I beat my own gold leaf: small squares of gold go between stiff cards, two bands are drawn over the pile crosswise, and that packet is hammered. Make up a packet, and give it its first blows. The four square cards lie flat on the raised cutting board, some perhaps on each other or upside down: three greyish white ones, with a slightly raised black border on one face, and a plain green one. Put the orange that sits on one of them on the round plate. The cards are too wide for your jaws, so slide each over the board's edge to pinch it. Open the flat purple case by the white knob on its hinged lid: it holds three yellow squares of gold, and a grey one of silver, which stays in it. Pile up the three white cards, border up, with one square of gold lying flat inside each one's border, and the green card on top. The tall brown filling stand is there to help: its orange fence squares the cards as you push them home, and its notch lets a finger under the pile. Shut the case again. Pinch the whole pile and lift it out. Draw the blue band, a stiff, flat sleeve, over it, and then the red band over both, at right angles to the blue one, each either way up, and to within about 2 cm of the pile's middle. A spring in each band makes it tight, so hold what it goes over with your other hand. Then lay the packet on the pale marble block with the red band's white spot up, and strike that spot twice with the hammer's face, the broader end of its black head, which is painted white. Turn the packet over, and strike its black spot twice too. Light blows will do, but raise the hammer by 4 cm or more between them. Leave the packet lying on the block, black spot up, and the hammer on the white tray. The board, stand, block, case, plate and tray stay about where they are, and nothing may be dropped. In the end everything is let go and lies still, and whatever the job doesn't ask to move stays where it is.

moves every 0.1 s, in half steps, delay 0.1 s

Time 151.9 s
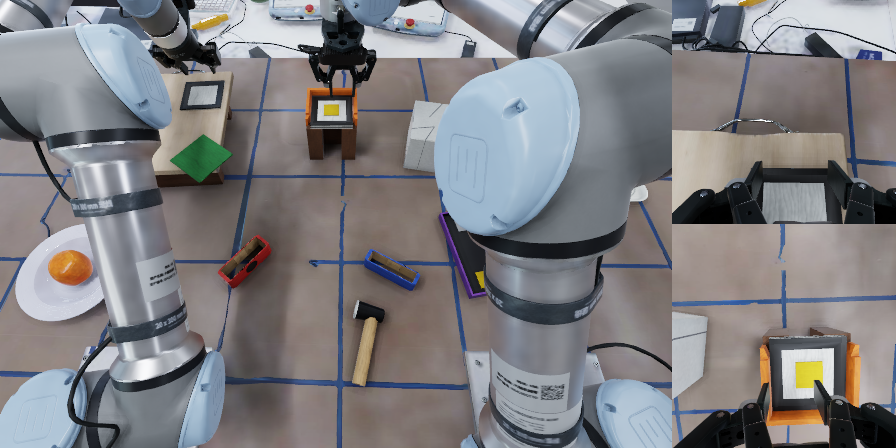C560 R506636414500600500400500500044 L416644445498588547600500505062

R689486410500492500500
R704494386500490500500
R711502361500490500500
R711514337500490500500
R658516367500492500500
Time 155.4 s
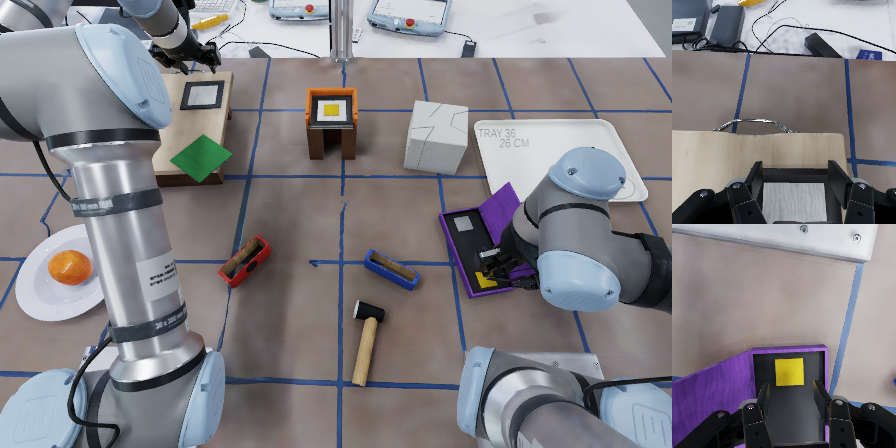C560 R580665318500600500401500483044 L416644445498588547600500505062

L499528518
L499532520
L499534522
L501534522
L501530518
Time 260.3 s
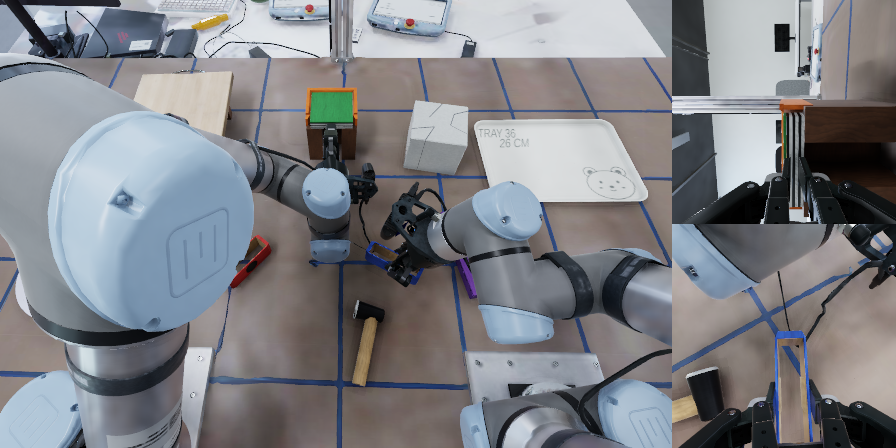C560 R528664323468593519551500586031 L498649401501501600500600499008

L500502500500500500534
L500502500500500500534
L500502502500500500524
L500502502500500500510
L500502506
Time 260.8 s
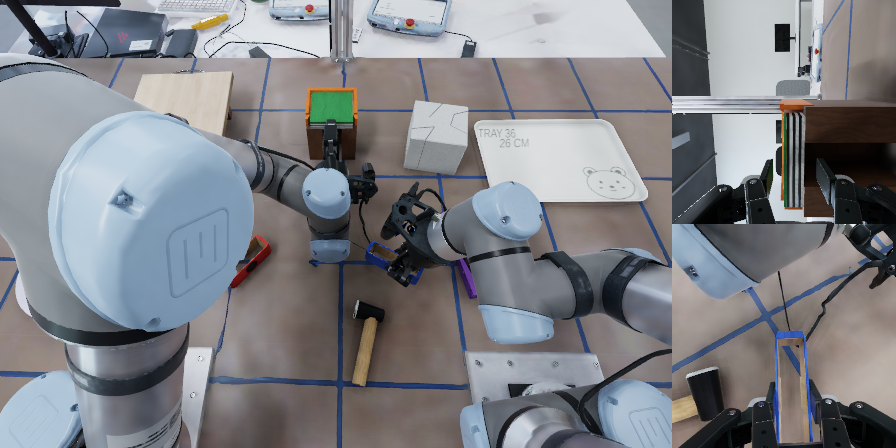C560 R528665323468593519551500586031 L498649401501501600500600499042

L500502510
L499500520
L499500526
L499500532
L501500536
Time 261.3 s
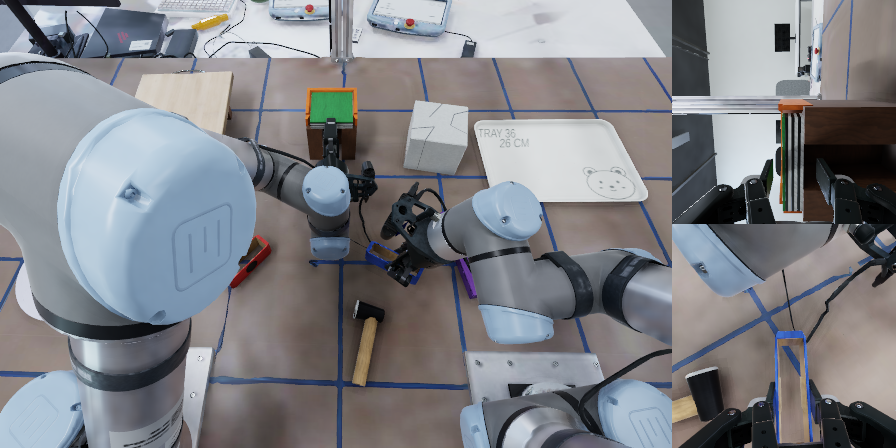C560 R528665323468593519551500586031 L498650403501500600500600500042

L501500536
L501500536
L501500532
L501500530
L499500524
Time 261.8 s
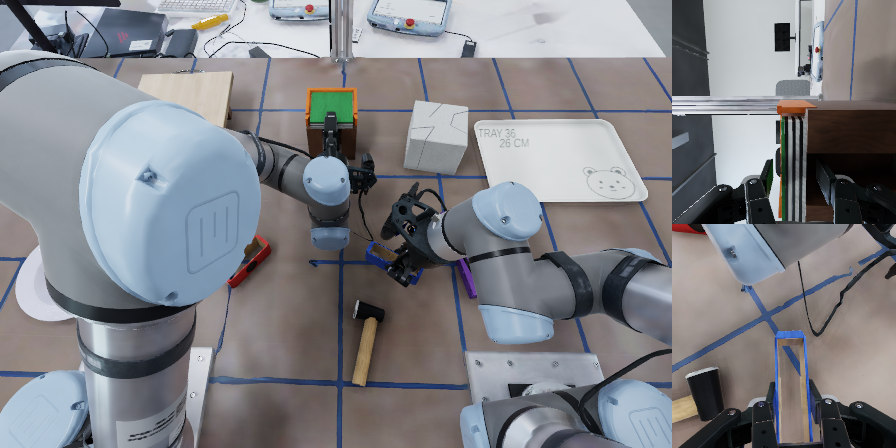C560 R528665323468593519551500586031 L498650408501500600500600500042

L499500518
L500500512
L500500508
L500500504500500500460
L500500502500500500460
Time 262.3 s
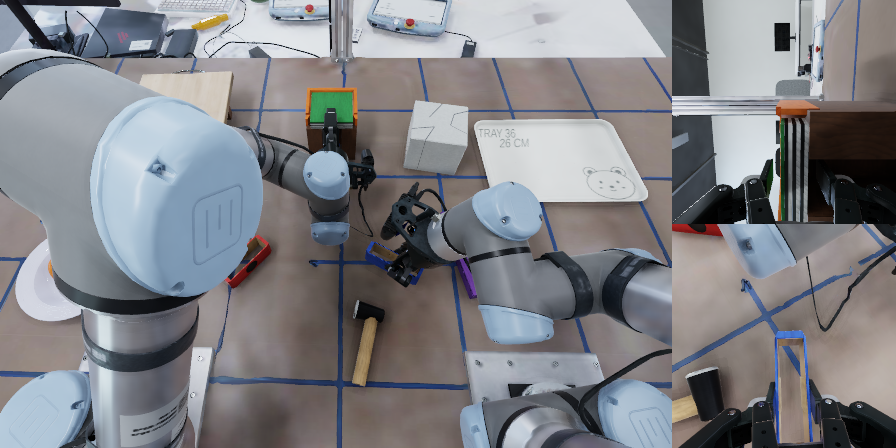C560 R528665323468593519551500586031 L498650411501500600500600500042

L500500500500500500460
hold
L500500500500500500468
L498498496500500502479
L498498496500500502479
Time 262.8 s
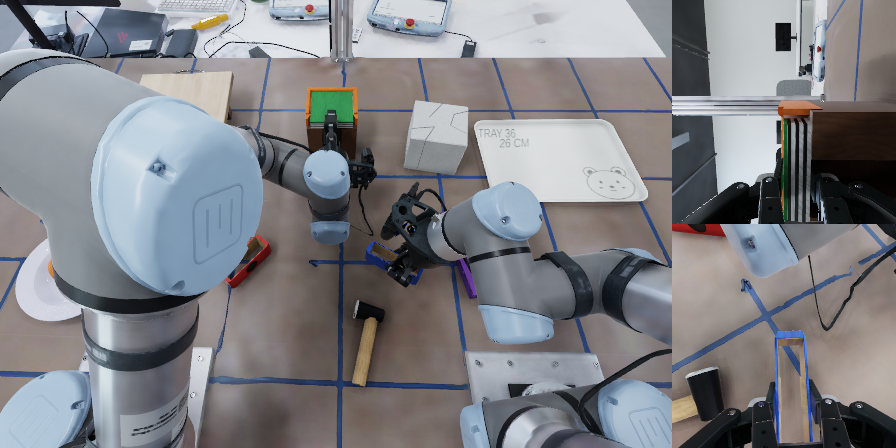C560 R528665323468593519551500586031 L498649411501500600501600500021

L498498496500500500479
L498498496
L500498496
L500498496
L500498496
L500494496
L500492496
L500482496
L500474494
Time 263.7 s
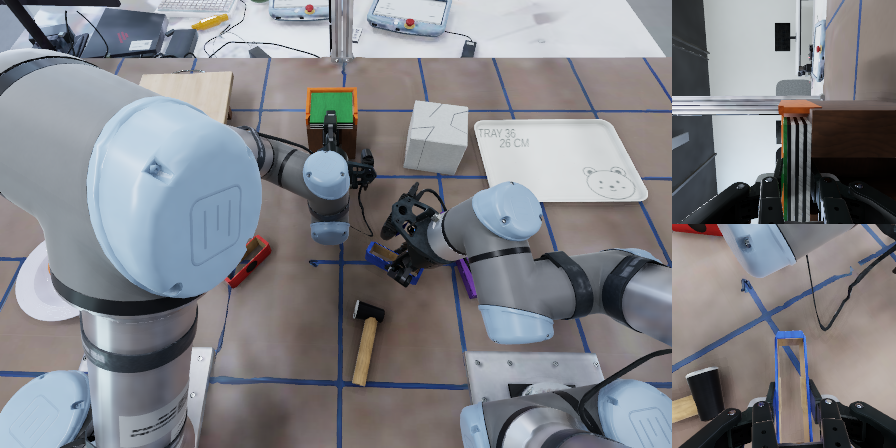C560 R528665323468593519551500586031 L498649410501500600500600500021

L500464492
L500460490
L500456488
L500456486
L500456486
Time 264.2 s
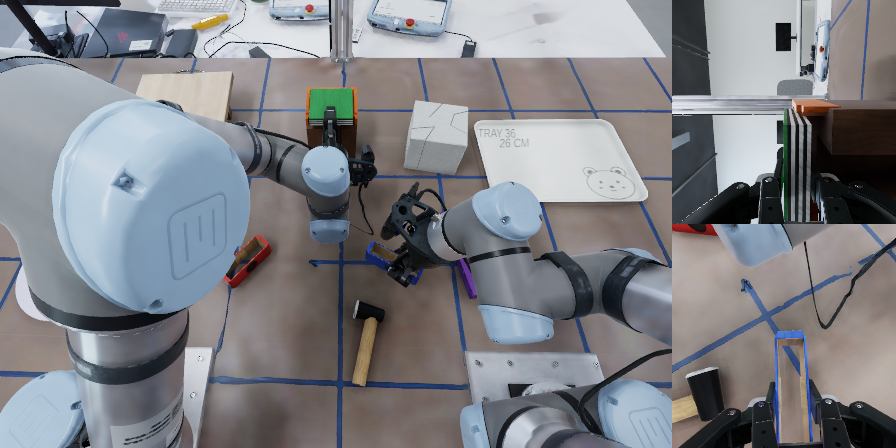C560 R528665323468593519551500586031 L498645409501500600500600500021

L500456486
L502462490
L502468492
L502478494
L502486498
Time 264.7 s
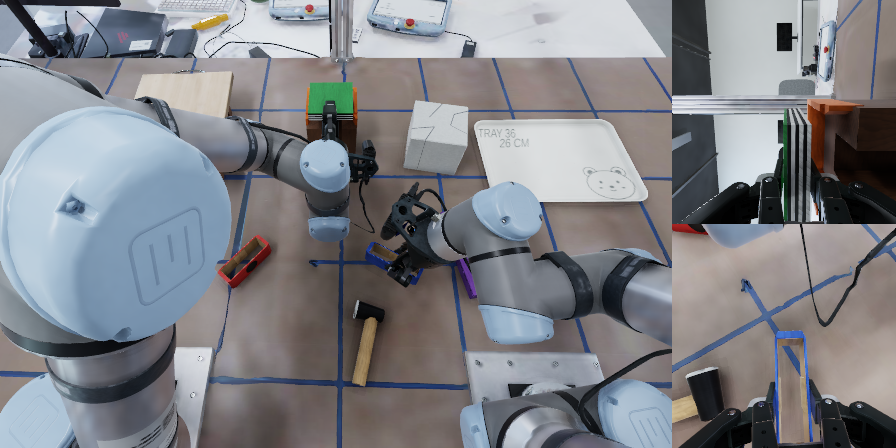C560 R528665323468593519551500586031 L498639407501500600500600500021

L502492498
L502494500
L502496500
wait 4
L496492500500502500490
L484474495500506500490
L466446485500510500490
L443418470500516500490
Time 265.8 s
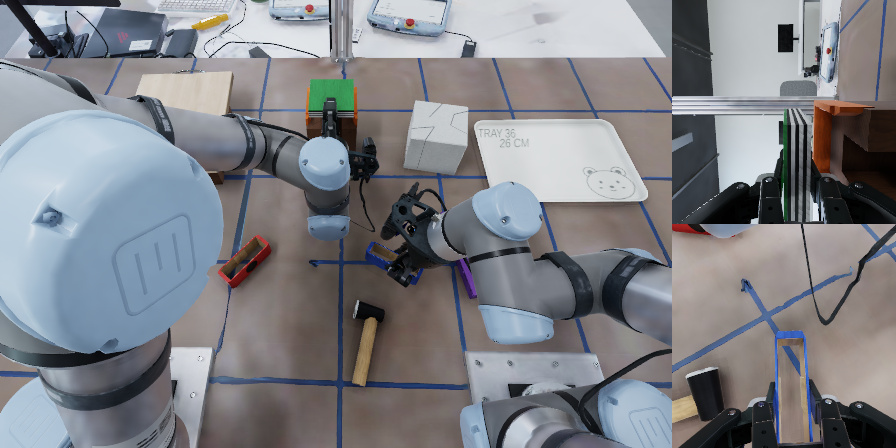C560 R528665323468593519551500586031 L498636407502500600501600500021

L422392449500522500490
L406376425500526500490
L397370395500530500490
L396378365500534500490
L403392337500536500490
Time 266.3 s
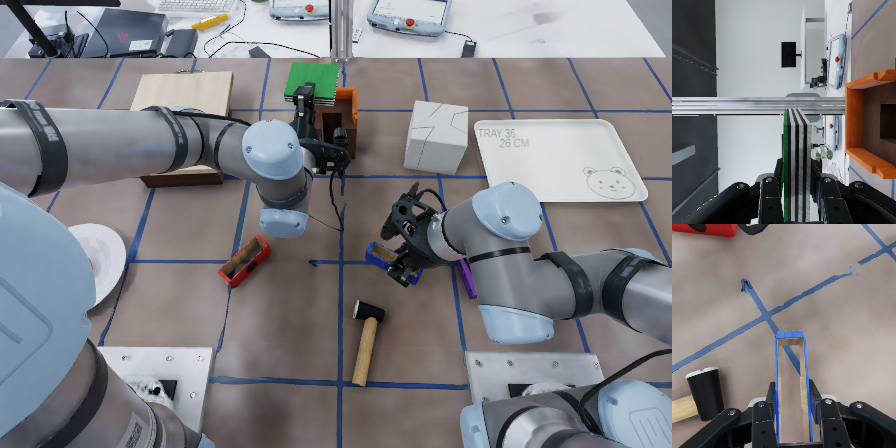C560 R528665323468593519551500586031 L486620399514499599501600500021

L416416315500538500490
L432442302500538500490
L450468298500536500490
L468492307500534500490
L484508325500530500490
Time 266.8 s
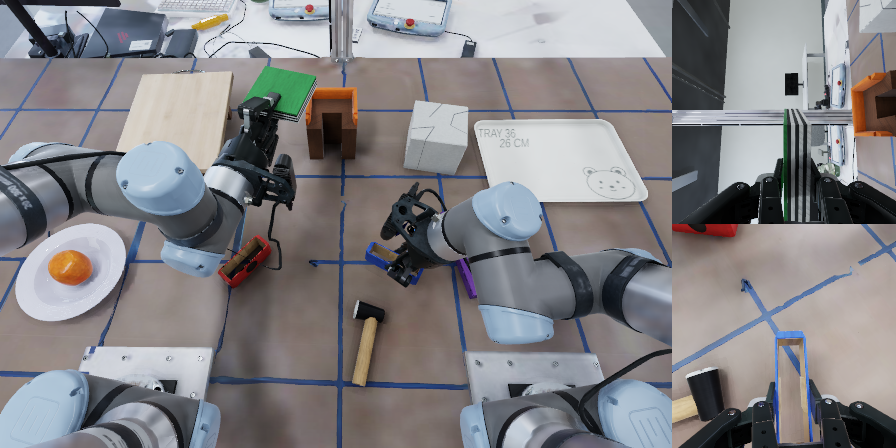C560 R528665323468593519551500586031 L474606372533499595501600501021

L495518354498524500490
L499522392498518500490
L502518430498512500490
L501514460498506500490
L501510480
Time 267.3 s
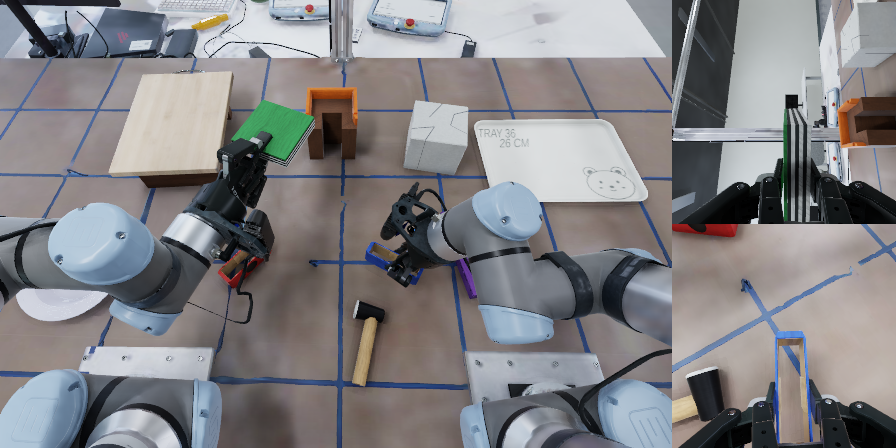C560 R528665323468593519551500586031 L473607352544499590501600501021

L500508490
L498506496
L498506498
L498504498
L500504500
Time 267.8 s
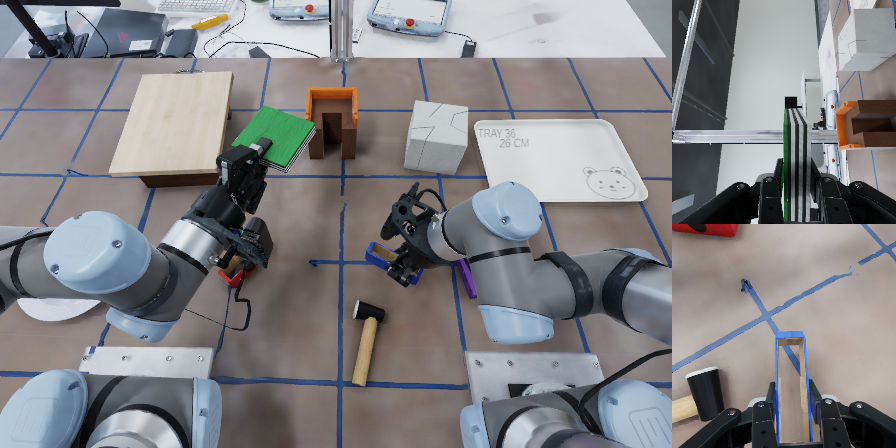C560 R528665323468593519551500586031 L473608350544499590501600501021

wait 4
R492494512500504504490
R471472539499510516490
R441438582499520532490
R410396627498530552490
R385354668496538570490
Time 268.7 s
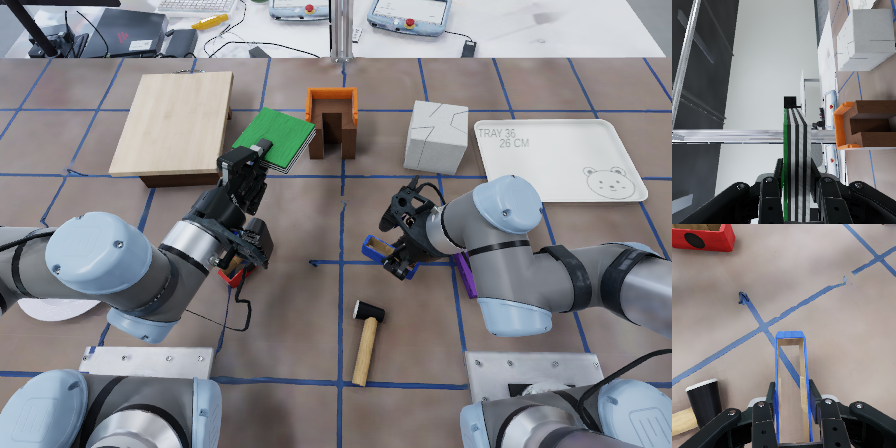C560 R525662327464591520554503584031 L473609350544500590501600500021

R403374641496532558490
R395348659492534568490
R395324667488532576490
R418356633488524562490
R417334641486522568490
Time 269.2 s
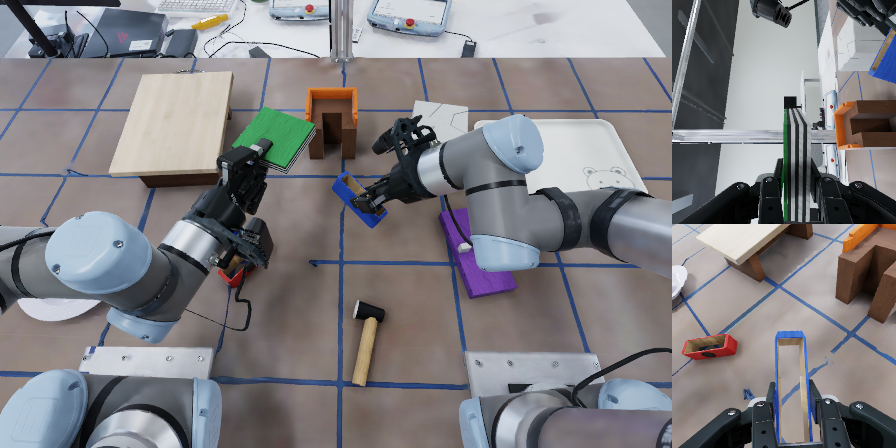C560 R509640350439575527563525573031 L473608350544499590501600500021

R426326636482518569490
R430320632480514569490
R442332616480510563490
R457366589484506552490
R474410557489502534490
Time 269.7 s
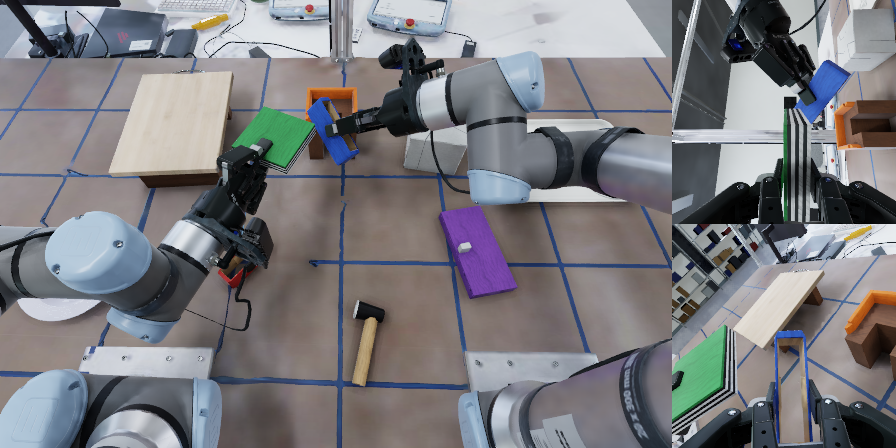C560 R498615370420552528556552564031 L473608350544499590501600500021

R487446534493500520490
R493472516496500510490
R498488508
R498496504
hold
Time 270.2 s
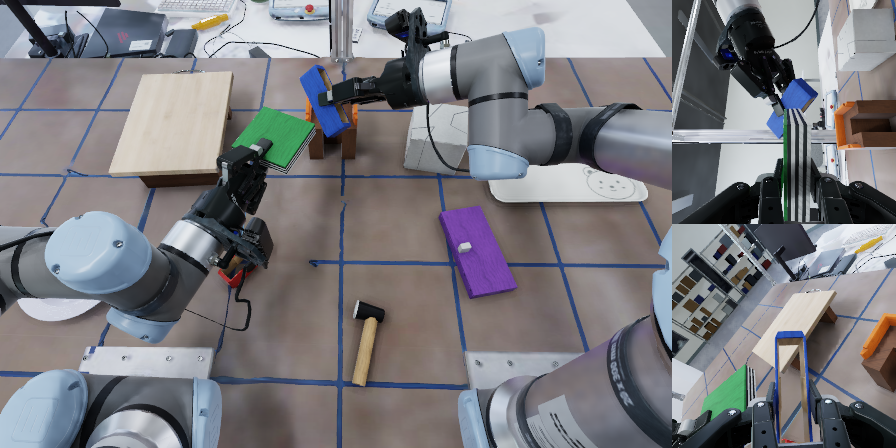C560 R496606376414544527550561561031 L473608350544499590501600500021

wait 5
R498496502
R494488508500500506490
R485472520498500512490
R475454531493498520490
R465436543489496526490
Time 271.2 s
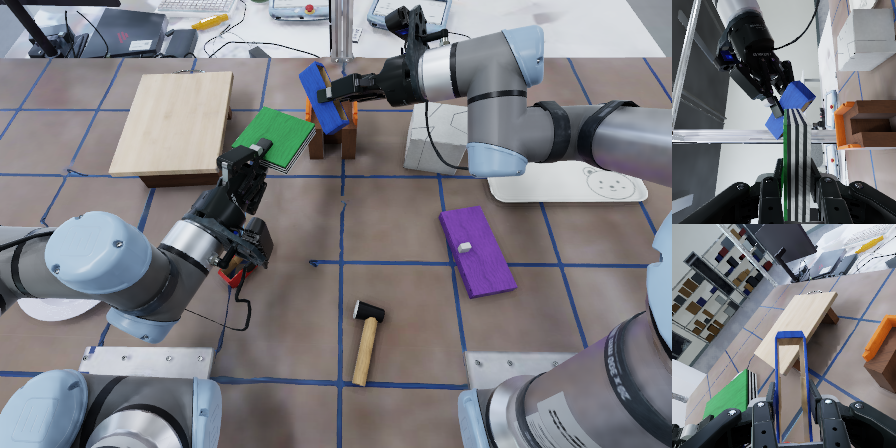C560 R495605377413542526549563561031 L473608350544499590501600500021

R456420553485494534490
R450408558481490539490
R444400560477486543490
R442396556474482547490
R442396550470476547490
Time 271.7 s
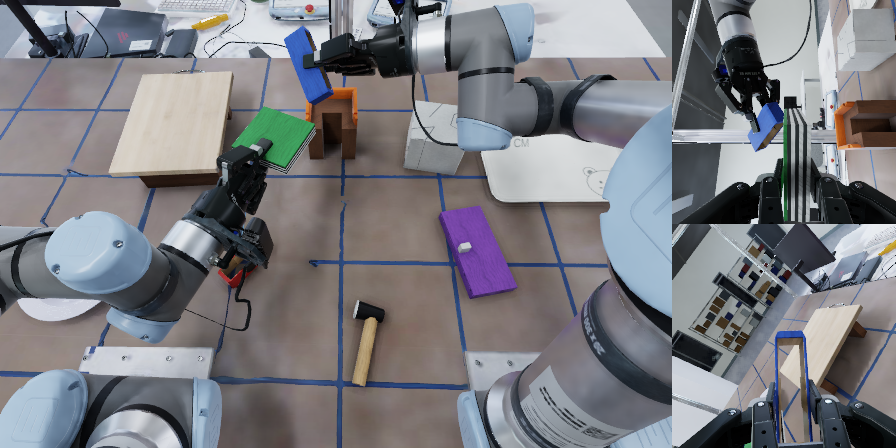C560 R489593385406528520535575556031 L473608350544499590501600500021

R445402540466470547490
R449414528463462543490
R455428517461456539490
R464446503459450533490
R474466489459444527490
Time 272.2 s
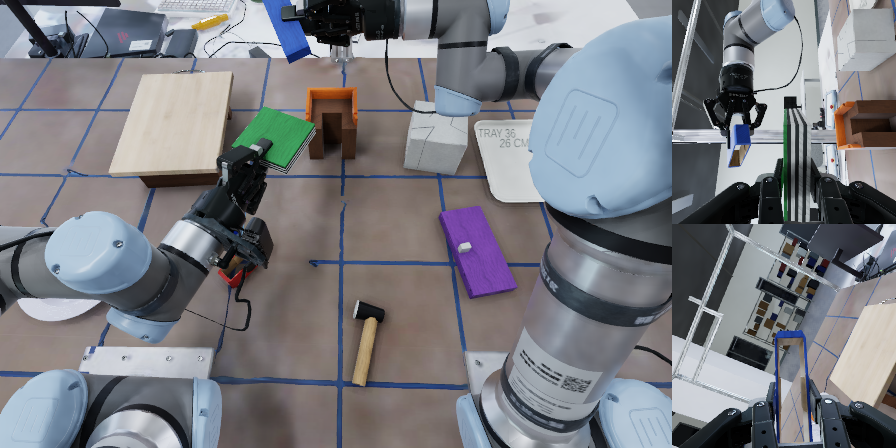C560 R480579391400507501507589545031 L473608350544499590501600500021

R485486477459440521490
R493510468462438511490
R503536458464436503490
R512556450466436495490
R520574447470438489490
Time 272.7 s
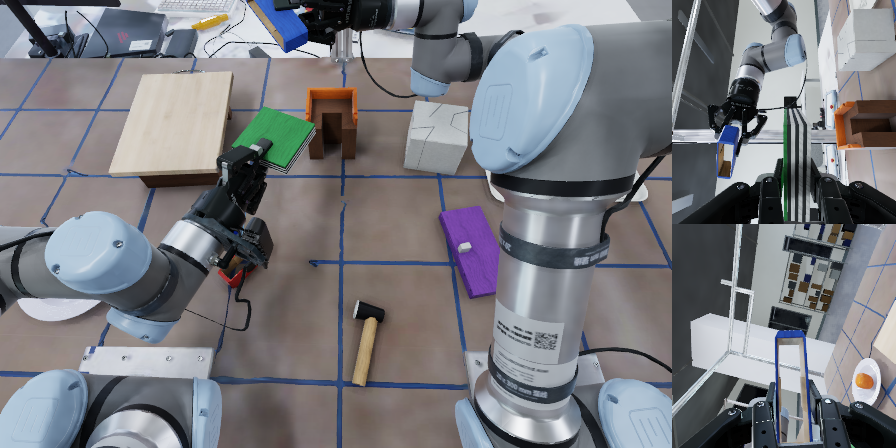C560 R478576389404494472487596523031 L473608350544499590501600500021

R524586447473440483490
R528594449477446479490
R530596453481450477490
R529594457485456476490
R527586463489464478490
